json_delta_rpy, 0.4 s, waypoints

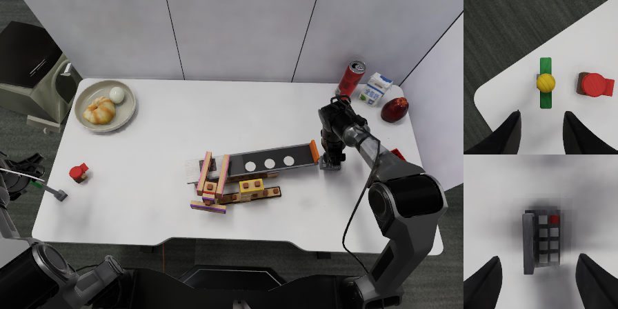R 375 -277 85, 3 -27 -96, -100 -2 -2, 54. L 211 520 192, 19 28 -94, 83 -56 0, 30. Camera 2 0 859, 42 3 -91, 4 -100 -1

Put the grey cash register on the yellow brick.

{"right": {"position": {"x": -3.5, "y": -5.6, "z": -0.6}, "rotation": {"roll": -1.3, "pitch": 0.7, "yaw": -0.8}}, "left": {"position": {"x": -0.2, "y": 0.2, "z": -0.2}, "rotation": {"roll": 0.3, "pitch": 0.3, "yaw": -0.4}}}
